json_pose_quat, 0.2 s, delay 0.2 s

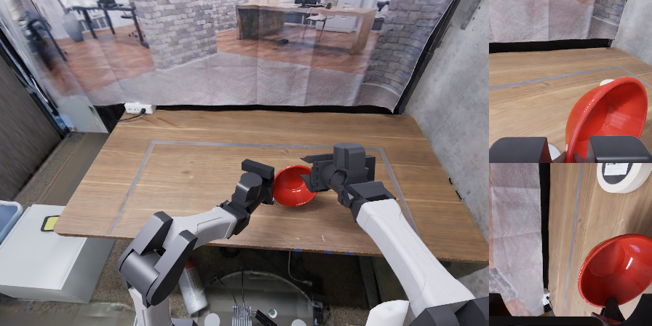R 426 -117 255, 81 16 -57, -56 -10 -82, 49. L 445 -36 124, 83 -48 -28, -45 -88 16, 7. Camera -59 23 824, 65 4 -75, 6 -100 -1
{"right": {"position": [0.426, -0.117, 0.255], "rotation": [0.360, -0.681, 0.565, -0.296], "gripper": 0.049}, "left": {"position": [0.445, -0.036, 0.124], "rotation": [0.202, 0.786, -0.143, 0.566], "gripper": 0.007}}

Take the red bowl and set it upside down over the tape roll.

{"right": {"position": [0.411, -0.090, 0.266], "rotation": [0.355, -0.666, 0.580, -0.307], "gripper": 0.050}, "left": {"position": [0.448, -0.014, 0.161], "rotation": [0.166, 0.720, -0.147, 0.657], "gripper": 0.000}}
